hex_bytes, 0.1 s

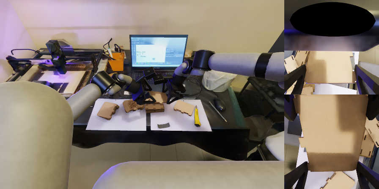R 114 485 455, -34 94 -7, -18 0 98, 71. L 40 458 440, 75 64 15, 19 0 -98, 71. Base. Camera 624, 0 72 70, 100 0 0

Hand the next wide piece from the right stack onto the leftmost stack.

800800800800800800000800800800800800800466800800800
